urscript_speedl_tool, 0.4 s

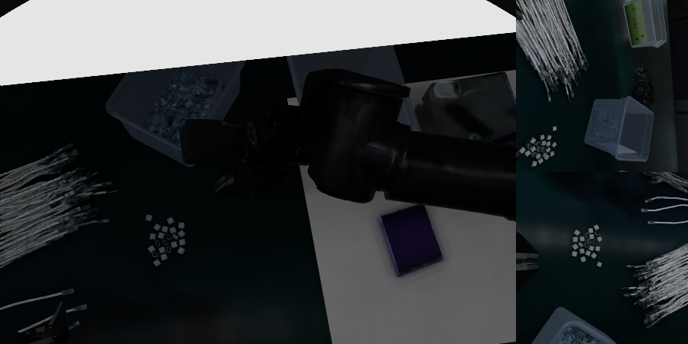R -46 770 227, -48 87 -9, -14 2 99, 4. L -311 743 67, 11 55 83, 99 1 -14, 107. Camera 920, 0 95 31, 100 0 0

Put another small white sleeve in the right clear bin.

speedl(in_tool([-0.152, 0.148, -0.168, 0.04, -0.05, -0.06]), a=5) # right
rq_move(255) # right
speedl(in_tool([0.000, 0.000, 0.000, 0.00, 0.00, 0.00]), a=5) # left
rq_move(0) # left
